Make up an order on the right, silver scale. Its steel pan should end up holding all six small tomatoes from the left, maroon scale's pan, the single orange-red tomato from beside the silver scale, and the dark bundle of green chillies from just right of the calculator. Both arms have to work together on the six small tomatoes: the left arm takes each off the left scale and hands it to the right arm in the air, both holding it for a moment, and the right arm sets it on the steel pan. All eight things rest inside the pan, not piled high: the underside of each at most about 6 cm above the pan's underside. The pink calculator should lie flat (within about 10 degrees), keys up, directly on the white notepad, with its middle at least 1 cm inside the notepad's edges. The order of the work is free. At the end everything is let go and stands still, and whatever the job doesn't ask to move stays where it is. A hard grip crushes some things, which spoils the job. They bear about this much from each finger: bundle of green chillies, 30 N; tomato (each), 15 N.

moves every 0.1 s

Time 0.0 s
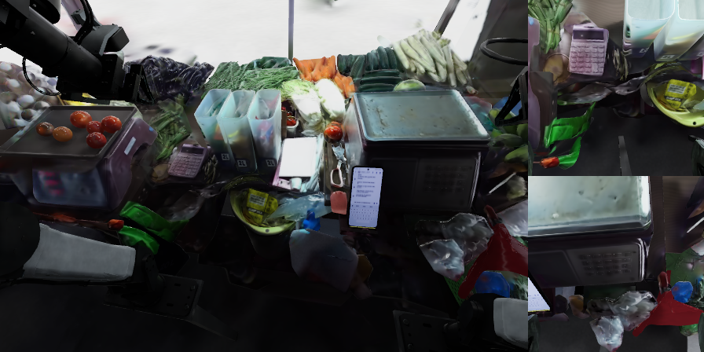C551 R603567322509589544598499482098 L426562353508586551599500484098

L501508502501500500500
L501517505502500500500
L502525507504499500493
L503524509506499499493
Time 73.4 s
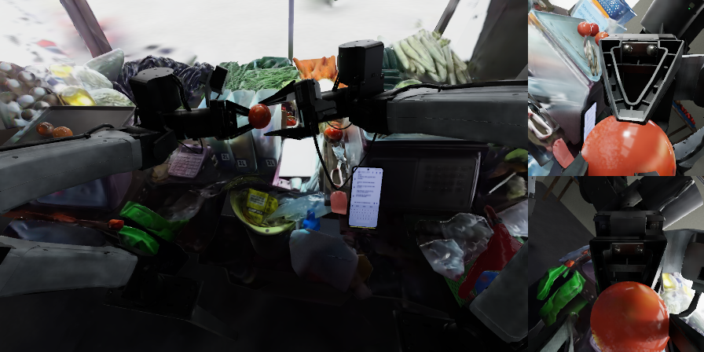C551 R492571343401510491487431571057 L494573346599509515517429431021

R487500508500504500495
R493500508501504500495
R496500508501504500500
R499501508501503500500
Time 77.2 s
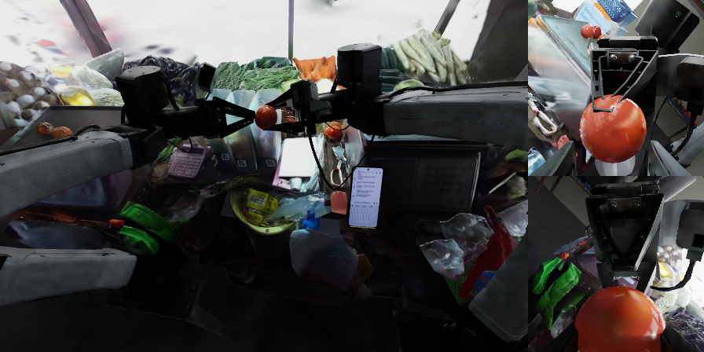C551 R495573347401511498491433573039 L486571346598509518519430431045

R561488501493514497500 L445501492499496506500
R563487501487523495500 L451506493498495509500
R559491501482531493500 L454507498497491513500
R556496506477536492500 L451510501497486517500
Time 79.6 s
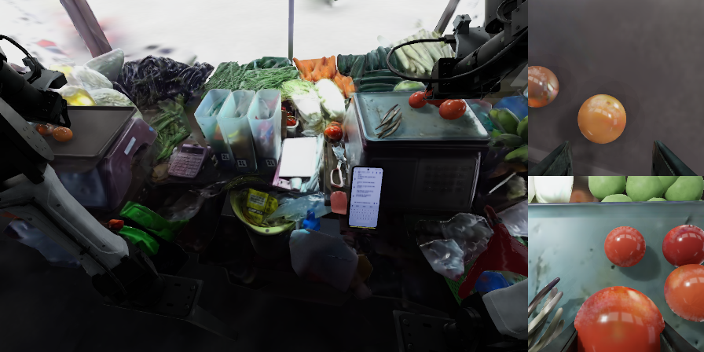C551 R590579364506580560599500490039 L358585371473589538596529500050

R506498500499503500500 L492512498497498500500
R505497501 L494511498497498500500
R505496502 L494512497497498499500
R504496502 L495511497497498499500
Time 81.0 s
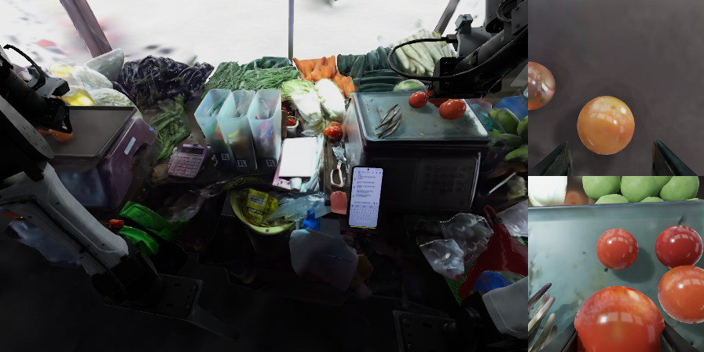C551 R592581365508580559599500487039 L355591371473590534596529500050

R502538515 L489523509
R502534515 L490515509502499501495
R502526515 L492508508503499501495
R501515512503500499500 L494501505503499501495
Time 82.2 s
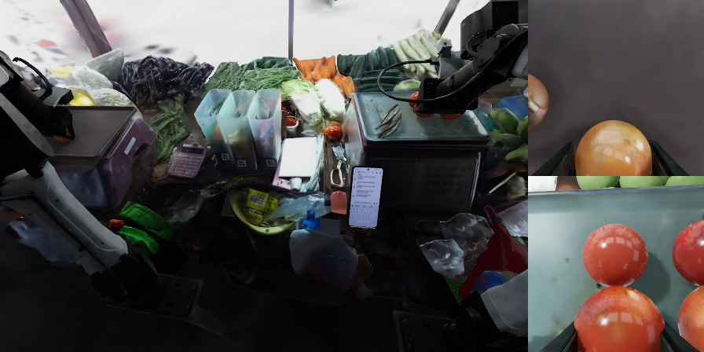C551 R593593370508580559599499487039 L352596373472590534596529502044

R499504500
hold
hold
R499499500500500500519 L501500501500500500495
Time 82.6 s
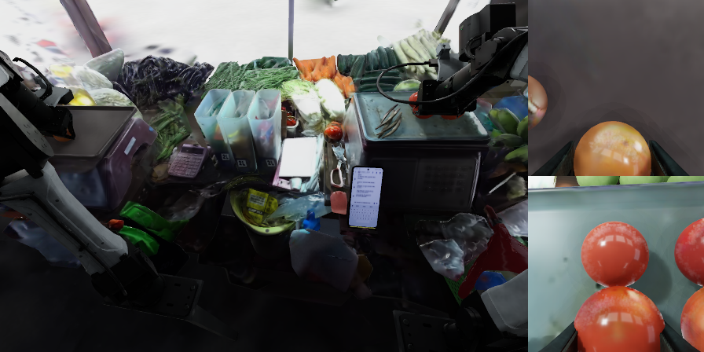C551 R593593370508580559599499487042 L352596373472590535596529502043

R499500500500500500519 L500500500500500500495
R499500499500500500511 L500500500500500500495
L500500500500500500495
R500496497 L500500500499500500495
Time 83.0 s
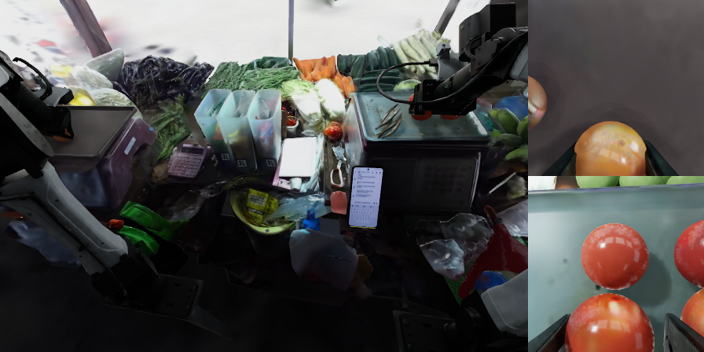C551 R593593370508580559599499487057 L352597373472590535596529502036

R500491495501499500500 L500500500499500500495
R499481491503498500500 L500500500499500500495
R498471488504497500500 L500500500500500501495
R495456482506495500500
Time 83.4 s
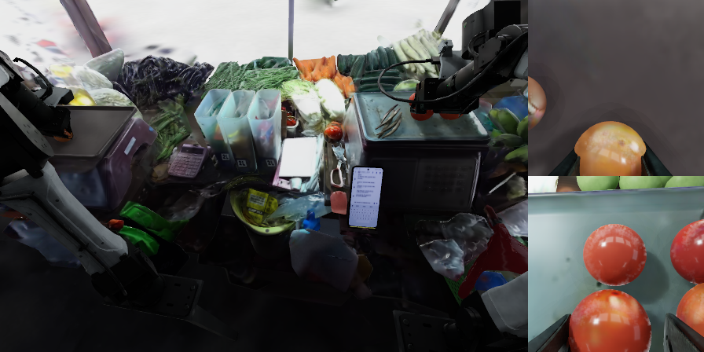C551 R593591369508579560599499487057 L352597373473590535596528502031

R495446479508494499500
R482445477511486498500
R471449475514479498500
R456465476514472497500 L501490499
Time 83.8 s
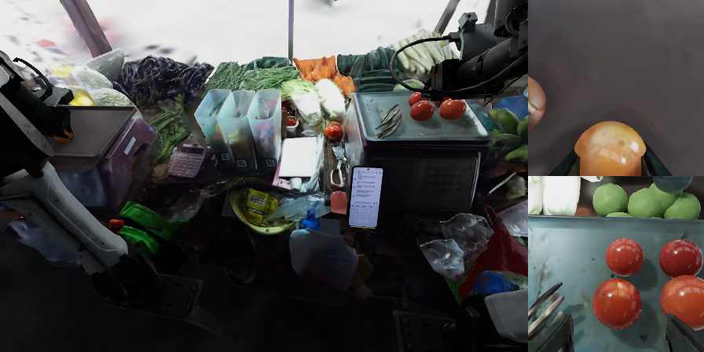C551 R589576363504572570600498497057 L352597373473590535596528502031

R448482479513467496500 L502480497
R441491485513464495500 L507459493500501500500
R440491488514463495500 L510441491
R441486488516463495500 L534442488506503495500
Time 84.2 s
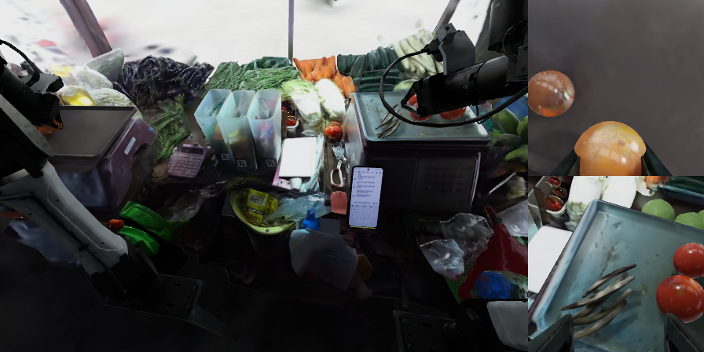C551 R574576357484566573596493528057 L353585373471588537595530503031

R441482487518462496500 L557456483510506489500
R441482487520462497500 L581476479513508482500
R441483486520462497500 L593477483518510481500
R441484486521462498500 L597476490523511480500
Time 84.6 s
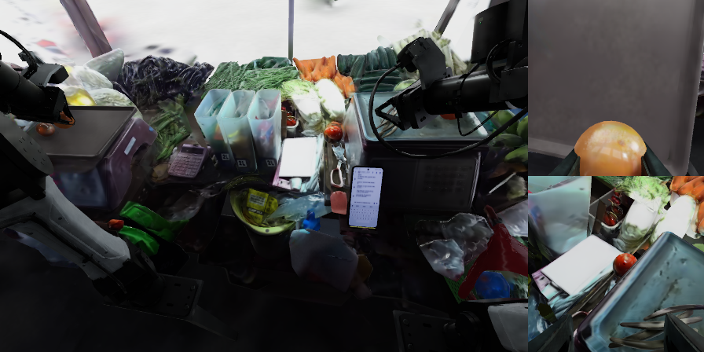C551 R559576354464558573583485554057 L371580365484589543598517500031

R442483487521462499500 L596476495527511480500
R443483487522463501500 L595477497526512478500
R444482486523463502500 L595477497525513476500
R444486487522463504500 L595476497523515474500
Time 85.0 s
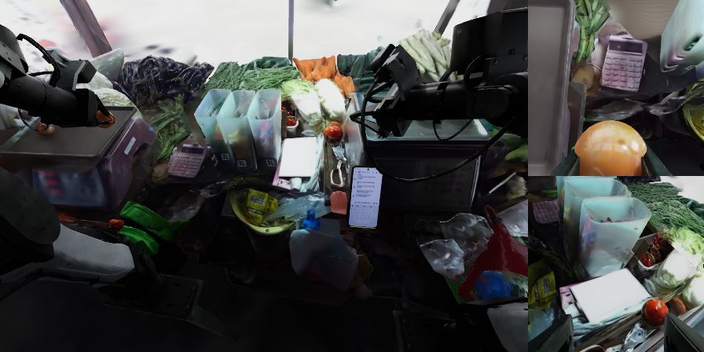C551 R542574352438545564558471576057 L404577360511578562599495489031

R446488488522463504500 L596479495520517472500
R447490489521463505500 L597480493516520470500
R448490488522463506500 L597480492513522469500
R451489487522464508500 L596481490509525467500
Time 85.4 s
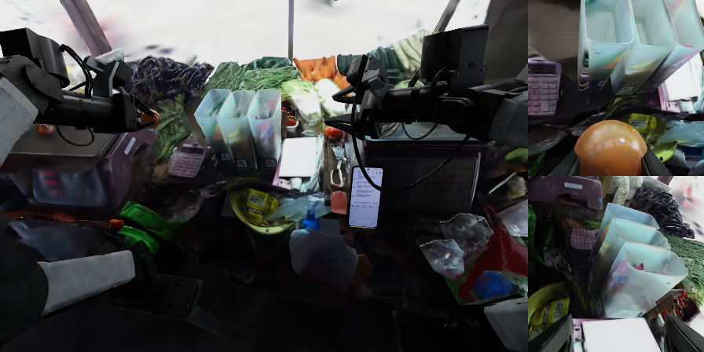C551 R527574351418533547533459585057 L434577356544563564590470468031

R453489486521465508500 L596482488506528466500
R458488486520467508500 L595481486505529465500
R461486486520469508500 L596480485504530464500
R465482488519472509500 L588477485505528466500
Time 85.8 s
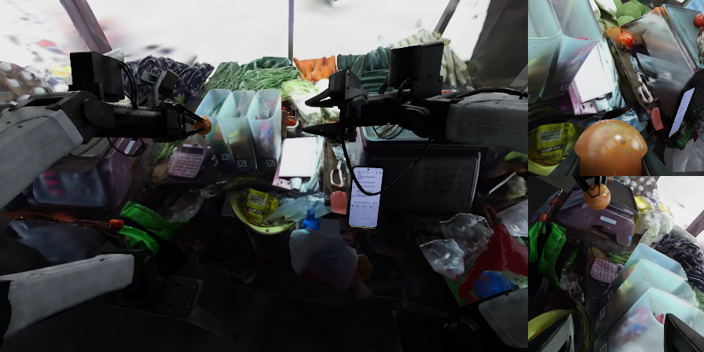C551 R516576350407524529514450586057 L461580352574548547567446450031

R468481488518474508500 L579472487506526468500
R472483488516476507500 L563470492507522472500
R476486488514478506500 L553471494507519475500
R481488488512481506500 L539471495508515480500
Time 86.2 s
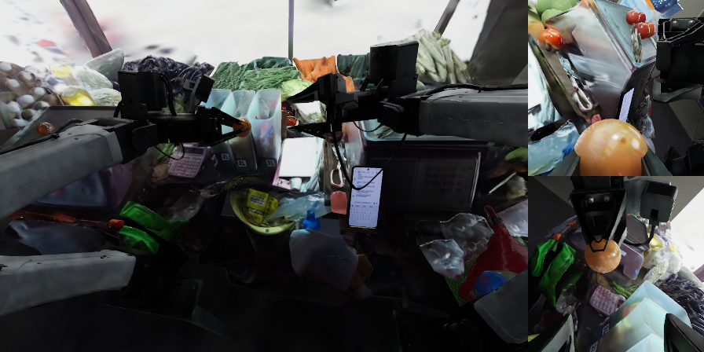C551 R507574349402515511500438579057 L483580348592528527538430440031

R484491489510484505500 L530472494508512484500
R486492490508486504500 L523473494509510487500
R487492491507487504500 L521477493508509488500
R490492492505490503500 L515482493507507491500
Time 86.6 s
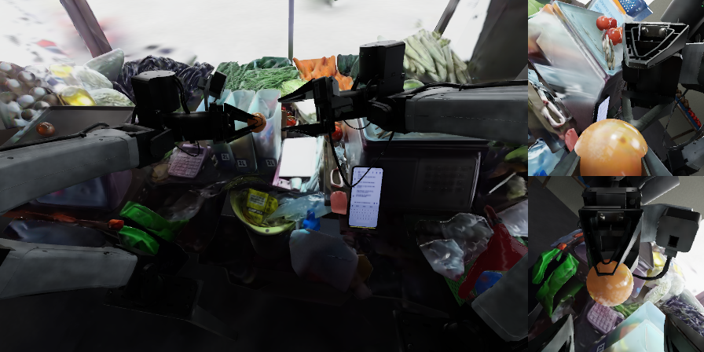C551 R503573348401511502493433573057 L491577347597516519524427436031

R494493492503492502500 L509484494506505494500
R496494493502494501500 L504484495506504496500
R497494494501495501500 L503486495506503497500
R497496494500495501500 L502487495506503497500
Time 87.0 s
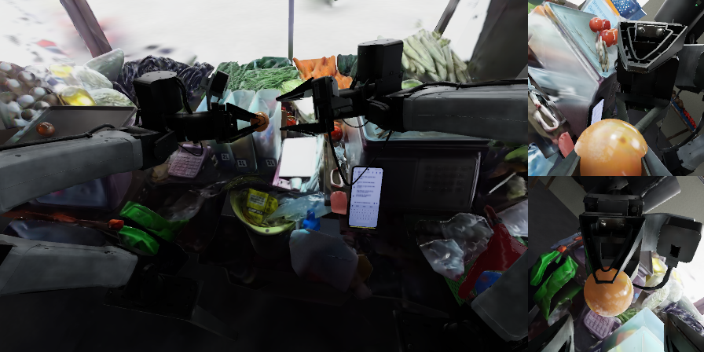C551 R502572348401510499492430571057 L493576347598513517521426436031

R497497494499495501500 L502488495506503497500
R498498495499496500500 L502489496505503498500
R499499497 L501492496503502498500
L501494497
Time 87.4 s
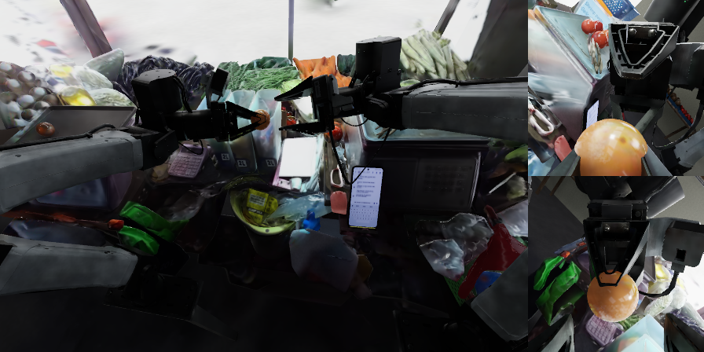C551 R501571346401510495490430571057 L493574346598510515518428433031

L500495499
L500497499
hold
hold
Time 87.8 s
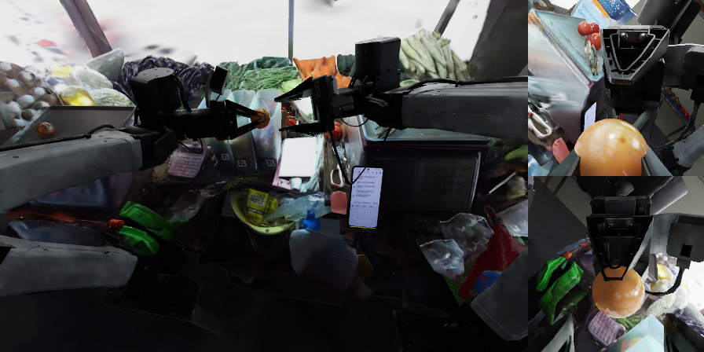C551 R501571346401510495489431571057 L494573346599509515517429432031

hold
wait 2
R491500500501501500495
R483501499501500500495
R476501499
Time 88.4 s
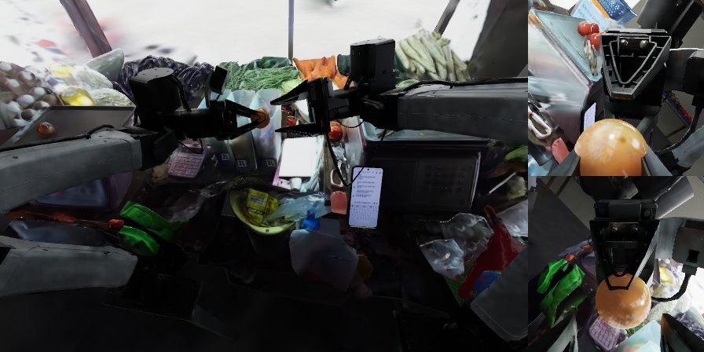C551 R499572345401510493488430571053 L494573346599509515517429432031

R476501502
R482500505500504501495
R488499506500505501495
R494498506499504500495
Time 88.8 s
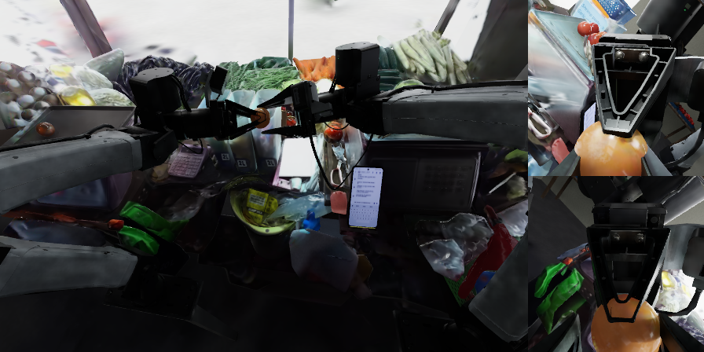C551 R492572344401510492487430570048 L494573346599509515517429432031

R497499505499504500495
R499500505499503500495
R500500505499503500500
R500501505499503500500
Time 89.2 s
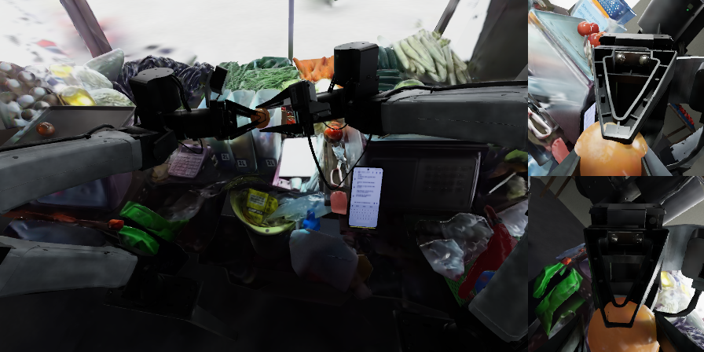C551 R491572344401510493488430570043 L494573346599509515517429432031

R500501504
R500501504
R500501503
hold
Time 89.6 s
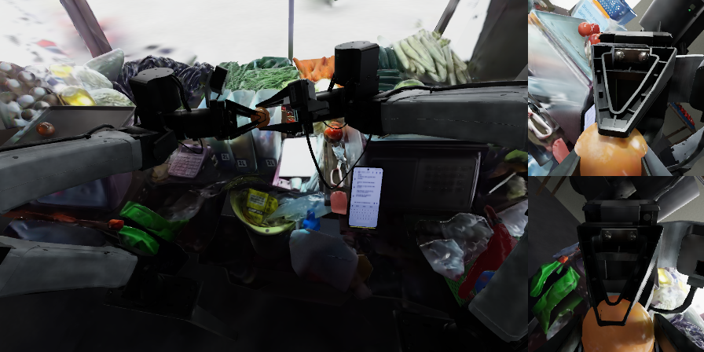C551 R491572345401510495490430571043 L494573346598509515517429432031

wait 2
R501502499
R501502499
R501502499
R500502499
R501501499500500500495
